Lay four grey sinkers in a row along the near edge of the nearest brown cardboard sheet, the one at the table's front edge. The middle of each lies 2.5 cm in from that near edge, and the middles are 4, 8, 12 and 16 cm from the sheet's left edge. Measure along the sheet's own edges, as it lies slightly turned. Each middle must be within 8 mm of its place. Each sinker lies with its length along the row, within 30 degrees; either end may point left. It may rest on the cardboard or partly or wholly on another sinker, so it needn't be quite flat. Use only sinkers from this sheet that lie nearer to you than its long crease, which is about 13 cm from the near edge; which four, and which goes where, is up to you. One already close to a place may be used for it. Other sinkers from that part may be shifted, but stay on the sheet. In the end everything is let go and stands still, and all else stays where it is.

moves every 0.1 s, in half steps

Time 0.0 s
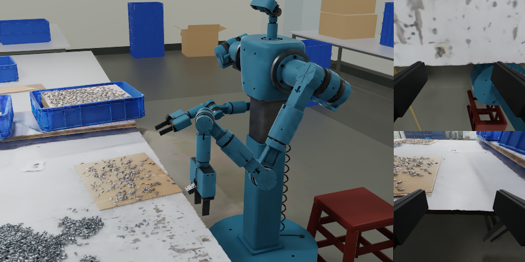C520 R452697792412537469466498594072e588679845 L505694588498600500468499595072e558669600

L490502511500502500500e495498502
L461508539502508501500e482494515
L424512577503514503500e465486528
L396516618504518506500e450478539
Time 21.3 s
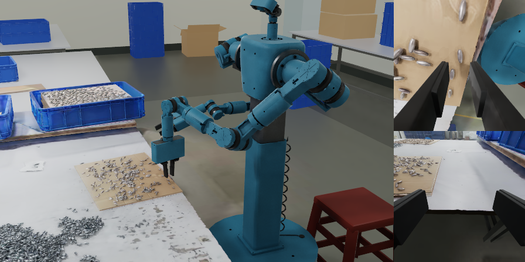C520 R452697792412537469466498594072e588679845 L471709684501600499580500560022e530649642

L496516511500490500500
L495518509500490500500
L495518507500490500500
L499518504500492500500
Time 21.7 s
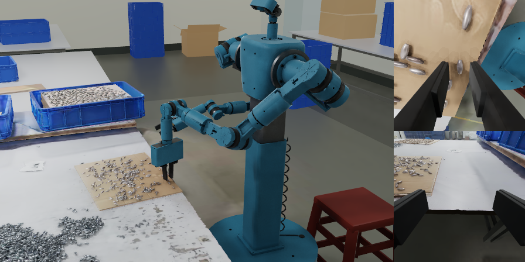C520 R452697792412537469466498594072e588679845 L470713686500600500575500566022e530649643

L499516502
L500512500
L500510500
L500508500
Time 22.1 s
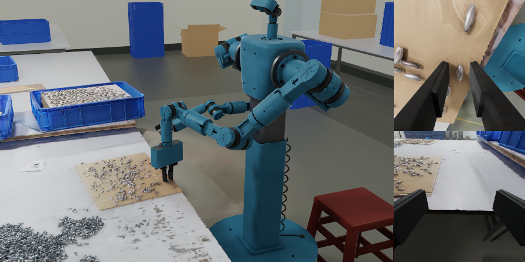C520 R452697792412537469466498594072e588679845 L470715686500600500575500567022e530649644

L500504500500500500478
L500504500500500500478
L502494501500498500490
L500482500
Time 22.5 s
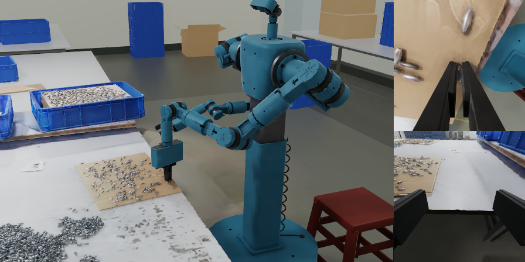C520 R452697792412537469466498594072e588679845 L470715687500600500575500567005e530649644

L497476501500506500500
L494474504500510500500
L490474503500510500496
L490474503500510500496
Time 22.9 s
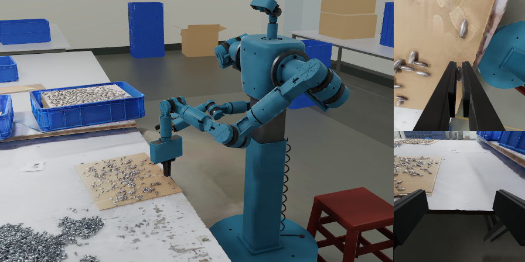C520 R452697792412537469466498594072e588679845 L469709688501600500578499562005e528646643

L495484502
L498496499
hold
hold
L497508501500508500496
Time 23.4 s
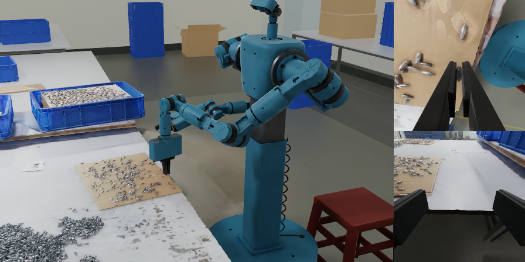C520 R452697792412537469466498594072e588679845 L468708688500600500580500560005e527644643

L496516505500514500496
L497518503500516500496
L497518501500516500496
L497520501500516500496
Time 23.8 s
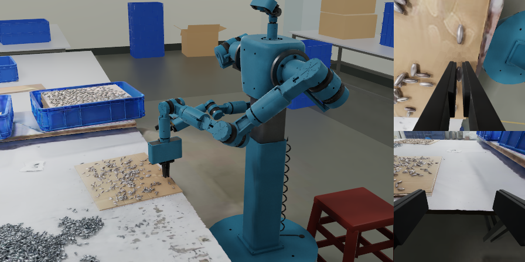C520 R452697792412537469466498594072e588679845 L468712689500600500587500549005e527644643

L497520501500516500496
L500514500498508499496
L501510498
L500506500500500500514
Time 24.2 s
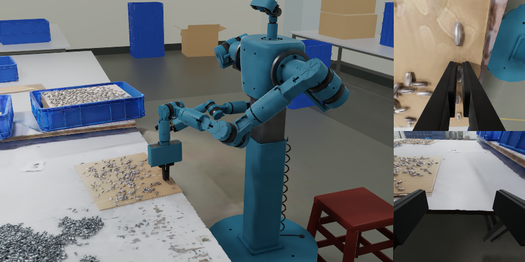C520 R452697792412537469466498594072e588679845 L468715688501600500590500544005e527643643

L500502500500500500513
L500492500500500500506
L500484500
L510476482500500500540
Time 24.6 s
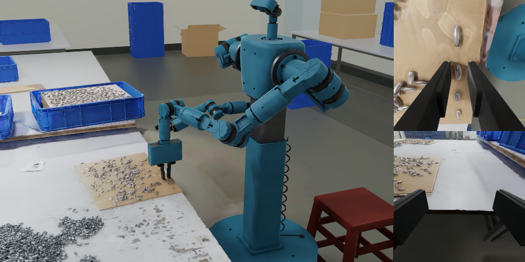C520 R452697792412537469466498594072e588679845 L468713688500600500590500544024e527644642

L523472466499500502540
L532466452499500502540e522540455
L540460442500500500526e525540454
L540458442503498499511
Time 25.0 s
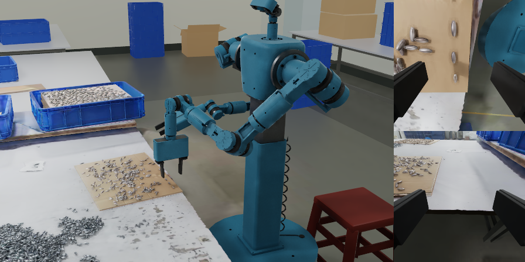C520 R452697792412537469466498594072e588679845 L475704677500600499590501543071e530650632

L539458439
L539458439
L540458440
L540456442
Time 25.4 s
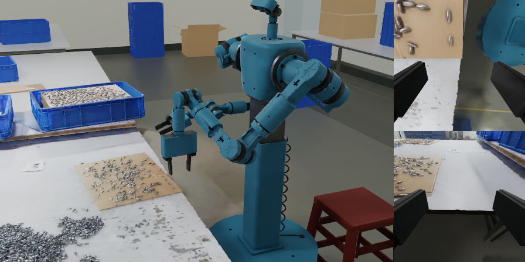C520 R452697792412537469466498594072e588679845 L484694664500600499590500544072e534653620

L538456441
L539456439
L539456439e516510467
L533464450e513506475
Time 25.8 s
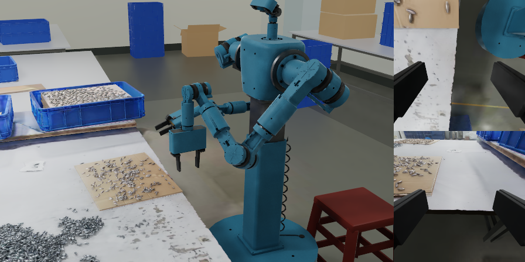C520 R452697792412537469466498594072e588679845 L493685651500600499590500544072e536654612

L527470461
L514484479
L501498496
hold
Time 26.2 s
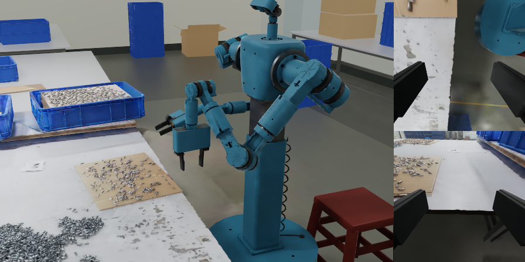C520 R452697792412537469466498594072e588679845 L496682647500600500590500544072e538655610

hold
hold
hold
hold
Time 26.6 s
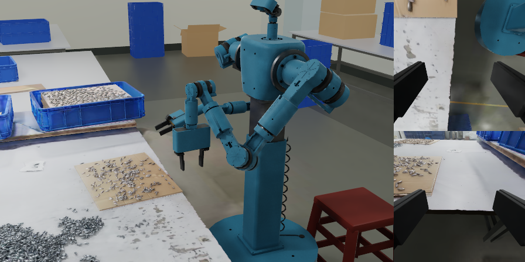C520 R452697792412537469466498594072e588679845 L496682647500600500590500544072e538655610

hold
hold
hold
hold
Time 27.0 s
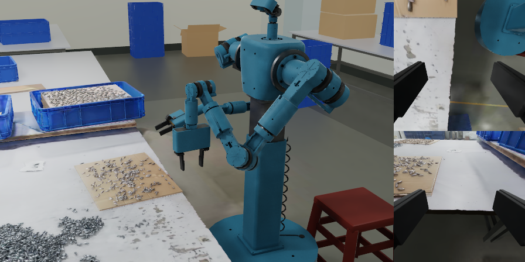C520 R452697792412537469466498594072e588679845 L496682647500600500590500544072e538655610

hold
hold
hold
hold
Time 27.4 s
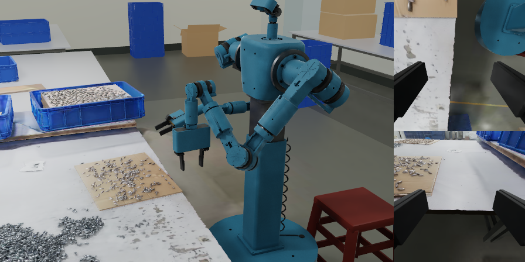C520 R452697792412537469466498594072e588679845 L496682647500600500590500544072e538655610

done
